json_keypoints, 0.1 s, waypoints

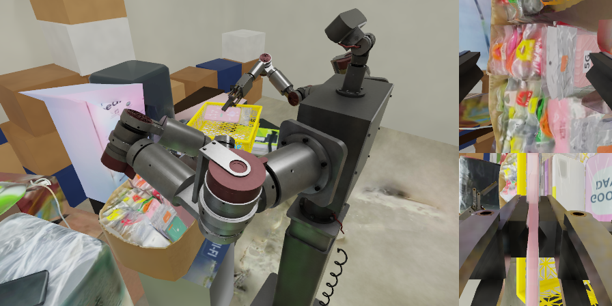R 501 -206 176, 8 87 -49, 19 -49 -85, 6. L 464 182 61, 73 -3 -68, -68 -19 -71, 80. Camera -179 703 704, 48 -67 -56, -81 -58 0
{"right": {"points": [491.0, -310.2, 234.2, 498.3, -199.3, 187.1, 503.3, -212.2, 164.8]}, "left": {"points": [376.2, 184.7, 142.8, 429.7, 172.1, 24.9, 497.6, 191.3, 96.5]}}

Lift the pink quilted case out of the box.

{"right": {"points": [490.5, -309.7, 235.0, 498.8, -200.7, 184.6, 502.5, -210.6, 167.7]}, "left": {"points": [370.7, 186.8, 124.4, 422.8, 174.5, 5.5, 492.3, 193.7, 77.9]}}
